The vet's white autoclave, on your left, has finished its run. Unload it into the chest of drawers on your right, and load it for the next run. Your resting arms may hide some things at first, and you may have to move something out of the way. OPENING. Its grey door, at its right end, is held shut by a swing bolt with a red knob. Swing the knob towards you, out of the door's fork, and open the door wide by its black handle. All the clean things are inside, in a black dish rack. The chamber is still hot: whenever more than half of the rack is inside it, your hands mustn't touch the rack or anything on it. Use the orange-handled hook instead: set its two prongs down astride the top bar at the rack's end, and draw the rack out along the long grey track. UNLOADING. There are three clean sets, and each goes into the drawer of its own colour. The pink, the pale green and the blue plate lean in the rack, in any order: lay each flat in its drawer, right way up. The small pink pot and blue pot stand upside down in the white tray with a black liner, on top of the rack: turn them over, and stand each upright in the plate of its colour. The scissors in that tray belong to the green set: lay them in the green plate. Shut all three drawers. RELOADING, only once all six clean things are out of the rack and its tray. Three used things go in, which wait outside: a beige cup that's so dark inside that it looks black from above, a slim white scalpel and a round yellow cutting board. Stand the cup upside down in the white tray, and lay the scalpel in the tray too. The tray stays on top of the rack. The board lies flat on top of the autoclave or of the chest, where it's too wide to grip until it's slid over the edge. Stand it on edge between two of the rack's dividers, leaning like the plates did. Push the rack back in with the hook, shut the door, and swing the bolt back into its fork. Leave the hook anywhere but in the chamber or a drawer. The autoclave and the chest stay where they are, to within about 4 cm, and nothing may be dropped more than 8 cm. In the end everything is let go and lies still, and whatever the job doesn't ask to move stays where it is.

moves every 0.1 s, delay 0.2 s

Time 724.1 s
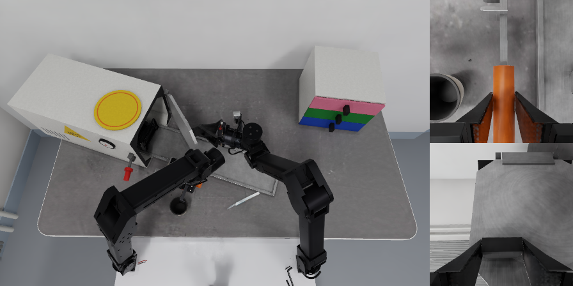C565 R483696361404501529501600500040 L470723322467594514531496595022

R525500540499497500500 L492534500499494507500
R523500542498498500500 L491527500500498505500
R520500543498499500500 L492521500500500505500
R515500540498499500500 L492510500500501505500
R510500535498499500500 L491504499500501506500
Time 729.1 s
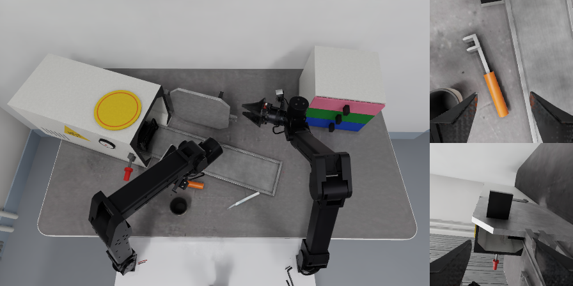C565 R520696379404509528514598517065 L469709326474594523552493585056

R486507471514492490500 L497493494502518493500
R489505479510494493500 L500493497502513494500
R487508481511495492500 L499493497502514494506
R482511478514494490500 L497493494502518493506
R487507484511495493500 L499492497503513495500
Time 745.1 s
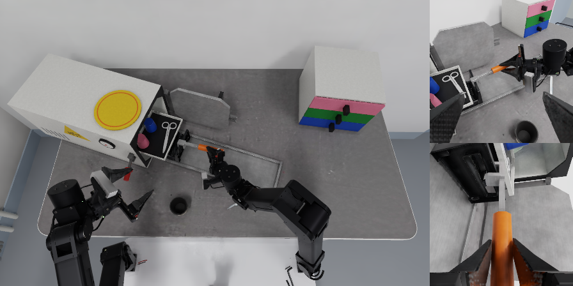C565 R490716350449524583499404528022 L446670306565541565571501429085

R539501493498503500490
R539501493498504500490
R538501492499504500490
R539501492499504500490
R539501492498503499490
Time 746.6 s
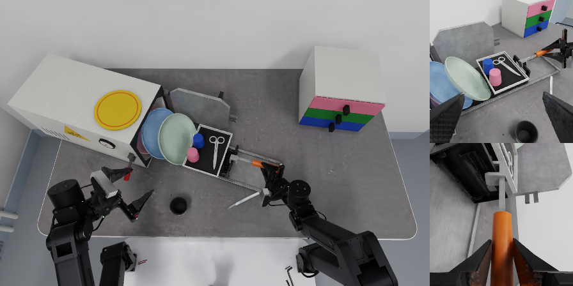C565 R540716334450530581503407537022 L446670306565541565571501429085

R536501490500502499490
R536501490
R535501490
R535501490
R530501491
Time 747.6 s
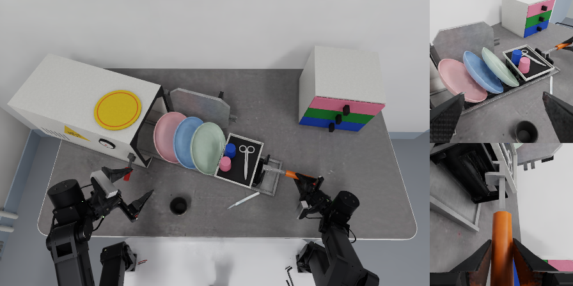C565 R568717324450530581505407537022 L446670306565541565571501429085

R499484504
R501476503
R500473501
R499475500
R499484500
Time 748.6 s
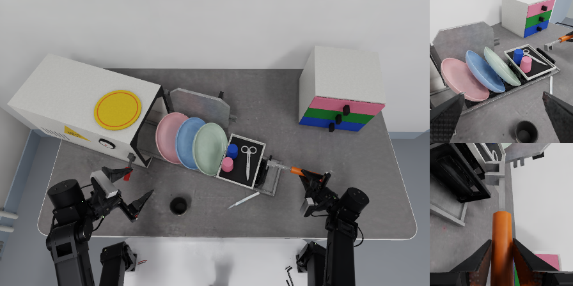C565 R570707325453532582504408538022 L446670306565541565571501429085

R499495501
R500496501
R499498500
hold
hold
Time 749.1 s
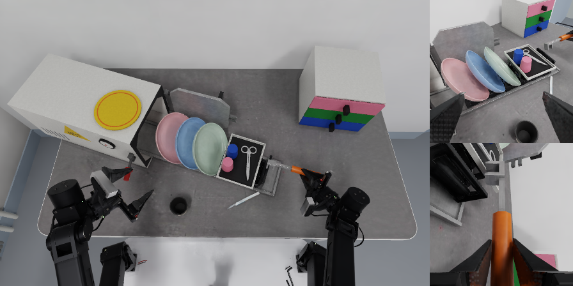C565 R570706325453531583504407537022 L446670306565541565571501429085

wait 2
R505498492494498501490
R511496484488497502490
R501498480483494503490
R487502478480492503490
R481507478479491504490
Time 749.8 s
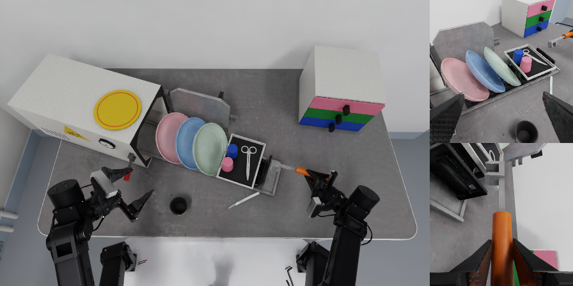C565 R573703323451537579504411545022 L446670306565541565571501429085

R482513478478492503490
R483519478477493503490
R484520478478493502490
R484521478478493502490
R484520479479493502490
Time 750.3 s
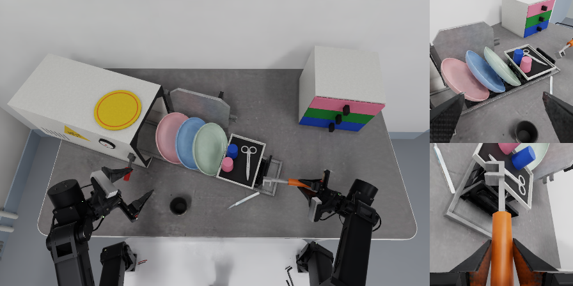C565 R565707314440557556502430572022 L446670306565541565571501429085

R485519479479493503490
R485519479478493503490
R484519478478493503490
R484518478478493503490
R485517478478493503490
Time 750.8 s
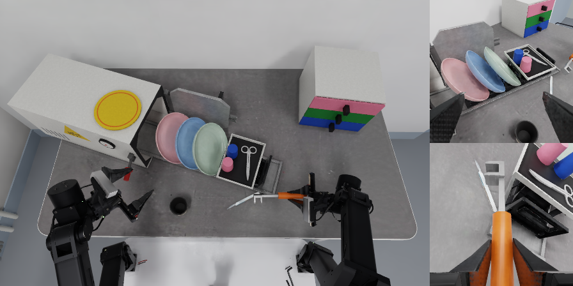C565 R558717306432568528494457590022 L446670306565541565571501429085

R485517478477493503490
R485518478477494503490
R486519478478494503490
R491512484486496502490
R496513490493498501490
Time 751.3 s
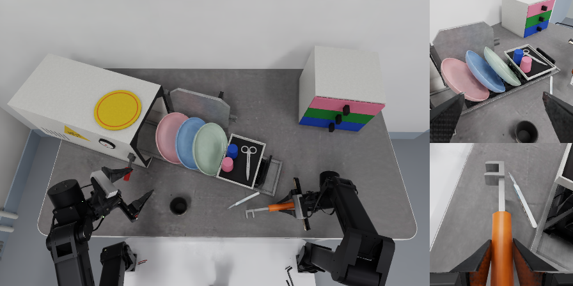C565 R551726297428569496484489598022 L446670306565541565571501429085

R498516494496499500490
R498516494496499500490
R499513495497499500490
R499511494497499501490
R499506495
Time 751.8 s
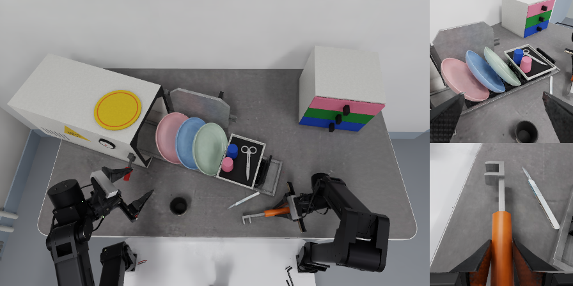C565 R549733295427568489482497598022 L446670306565541565571501429085

R499505495
R499506495
R499507494
R499506494
R499505494
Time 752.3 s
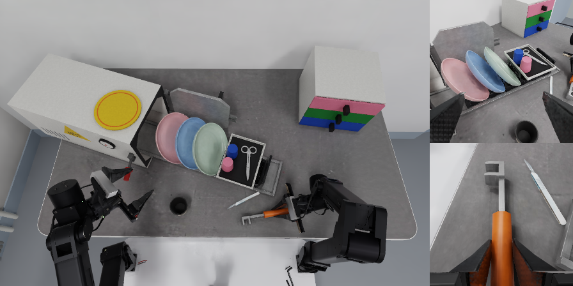C565 R549737295427568488482498598022 L446670306565541565571501429085

R499503495
R499502495
R500502495
R500502495
R500502495
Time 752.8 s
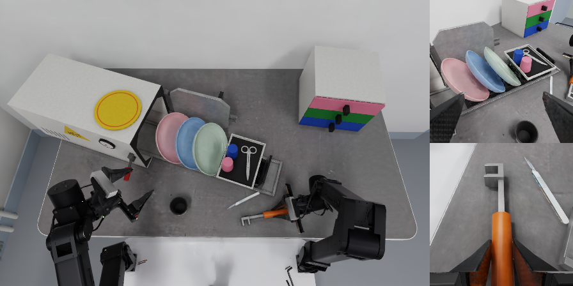C565 R549738295427567488482498598022 L446670306565541565571501429085

R500502495
R500502495
R500502495
R500502495499499500523
R500502495499499500523
R500502495498499500518
R500501496
R500500496
R500500497
hold
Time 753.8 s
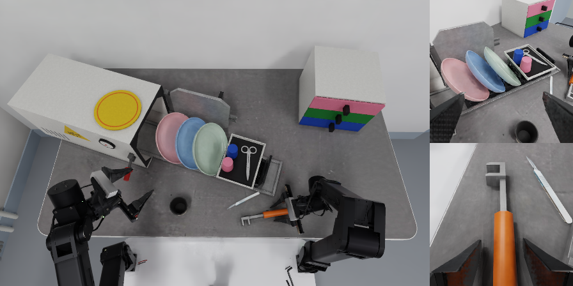C565 R549739294427567487482499598044 L446670306565541565571501429085

R508478503500501500500
R516456506500503500500
R520461513501510502500
R521476517500515503500
R513489515500511503500
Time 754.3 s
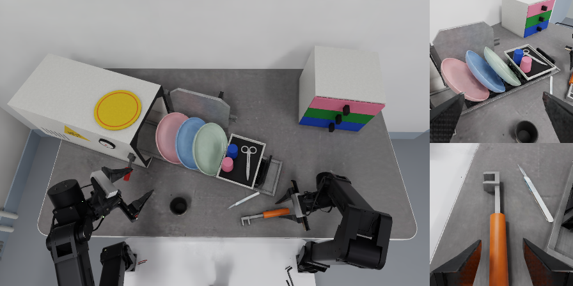C565 R553729297427567491486497599044 L446670306565541565571501429085

R513492519502513503500
R517492525502518504500
R522491532503522504500
R522491533503522505500
R522491532503522505500
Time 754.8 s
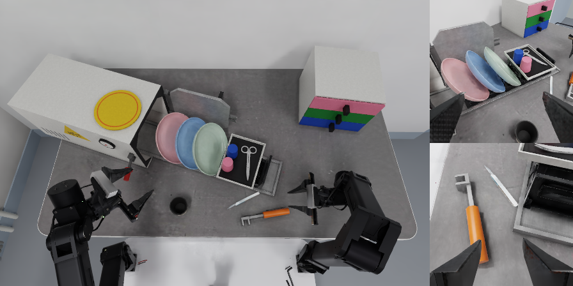C565 R562724306424565511510495599044 L446670306565541565571501429085

R523491533503522505500
R524491534504522504500
R524491534504523504500
R524490534504523505500
R525489534504523505500
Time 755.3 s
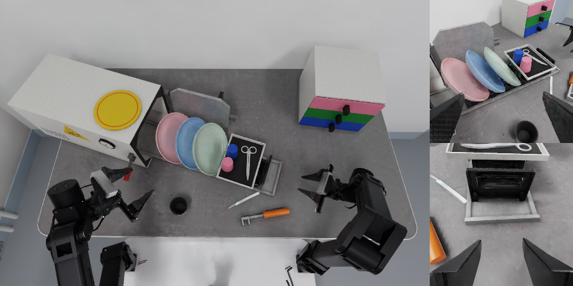C565 R573721320430560539543492590044 L446670306565541565571501429085

R526489535504523505500
R526489535505522505500
R526488535505522504500
R527487535505523504500
R529487535505523503500
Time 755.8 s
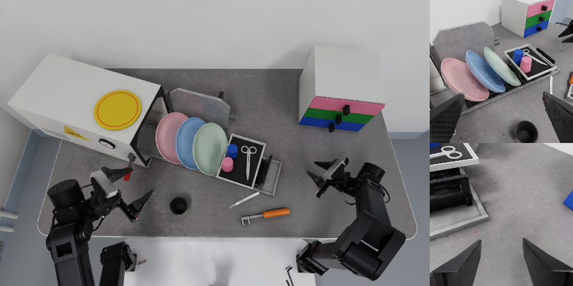C565 R584718335445553564572492569044 L446670306565541565571501429085

R528488535505523503500
R528488535505523503500
R529488534505523504500
R529487534505523504500
R529486534506523503500
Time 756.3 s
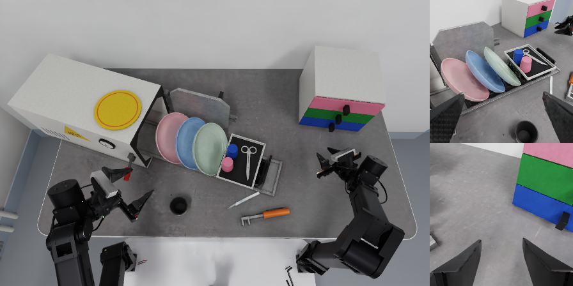C565 R596714349468548582592494539044 L446670306565541565571501429085

R520488523505515501500
R518489520505514501500
R518489521504514501500
R518489522505514501500
R513490514504509501500
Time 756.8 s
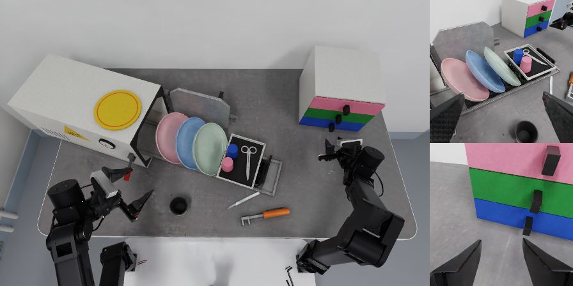C565 R605712360490545589599497513044 L446670306565541565571501429085

R511492512504508501500
R511492513504508500500
R511492513504508500500
R510491511504507500500
R509491510504506500500
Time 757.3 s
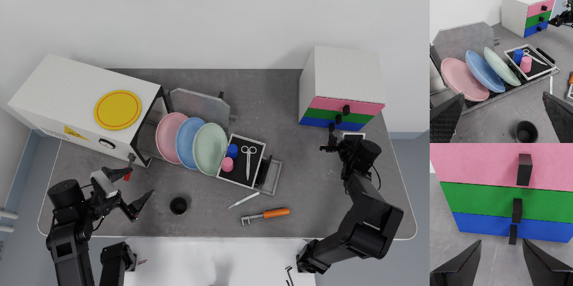C565 R610711366502543590600499498044 L446670306565541565571501429085

R508492510504505500500
R508492510504505500500
R508491510504506499500
R506492507503504499500
R504493505503502499500
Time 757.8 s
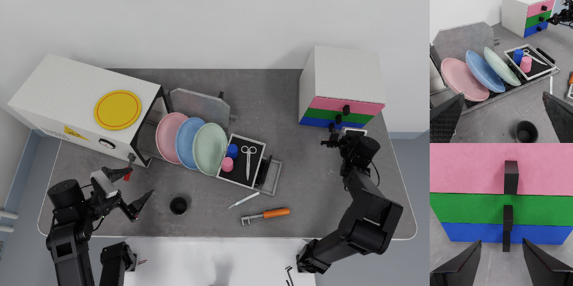C565 R612710369508542590600500491044 L446670306565541565571501429085

R503494504503501500500
R503494503503501500500
R503494503503501499500
R503494504503501499500
R503495503
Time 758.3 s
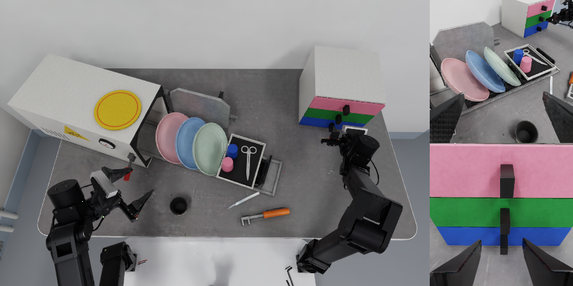C565 R613710370510542590599500489044 L446670306565541565571501429085

R502497502
hold
hold
hold
hold
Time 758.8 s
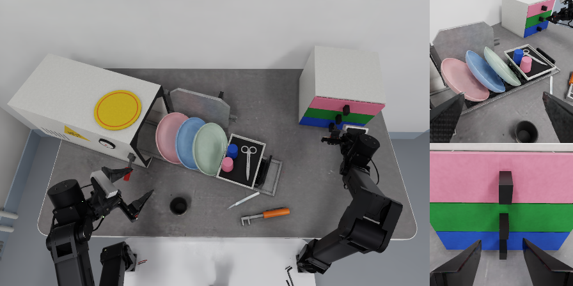C565 R613708370511540591599500488044 L446670306565541565571501429085

R502507512
R504514523
R504517529501501500500
R505516530
R503509518501500500494
R501503505501500500494
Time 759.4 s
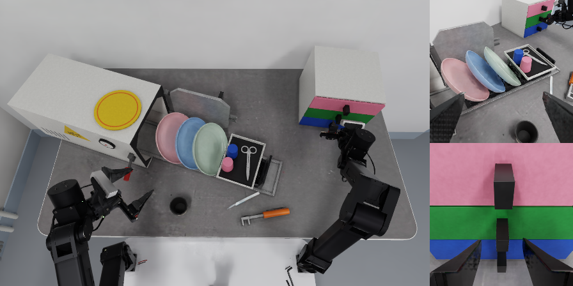C565 R615714379512539591599500488044 L446670306565541565571501429085

R499499501501500500487
R499500500500500500487
R499502500499500501487
R499502500499500501487
R499501500500500500487
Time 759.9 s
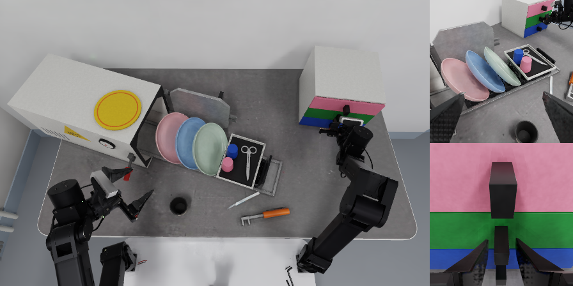C565 R616715382512538592599500487026 L446670306565541565571501429085

R499501500500500500489
R500501500500500500491
R500501500500500500492
R500500500500500500495
R500501500500500500504
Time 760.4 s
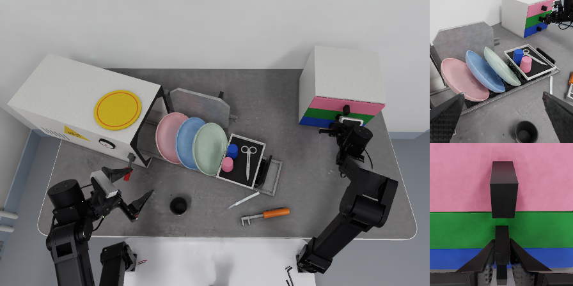C565 R616715382512538592599500487014 L446670306565541565571501429085

R498501485497500500500
R496501470494500501500
R494503461492499501500
R493503460492499501500
R493502461492499501500
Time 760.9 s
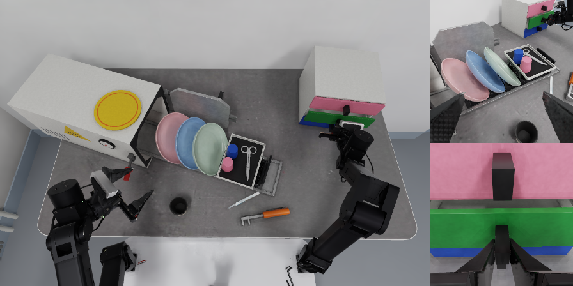C565 R615715376512542590599500486014 L446670306565541565571501429085

R493502461492499501500
R493502460492499501500
R493502460492499501500
R493502460492499501500
R494502460492499501500
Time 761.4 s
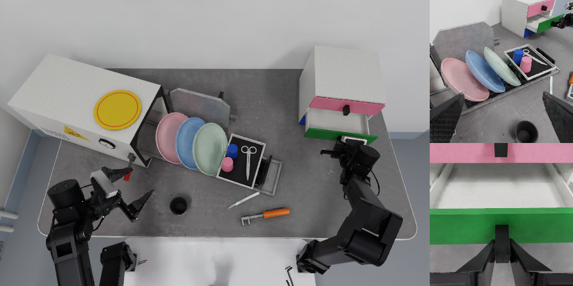C565 R612715357512552585599500486014 L446670306565541565571501429085

R494502460492499501500
R494502463492499501500
R496501475494499501500
R496501479496499501500
R496501479496499501500
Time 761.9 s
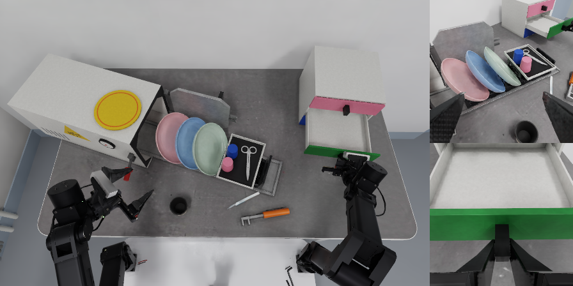C565 R610716340510561579599500487014 L446670306565541565571501429085

R496501479496499501500
R497501483496499501500
R498501486497500500500
R498501487
R498501488497500500500
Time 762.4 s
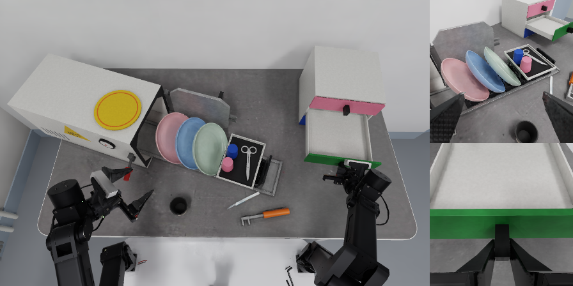C565 R609716332509565576599501487014 L446670306565541565571501429085

R498501489
R498501489
R498501489498499500500
R499501492
R499501495
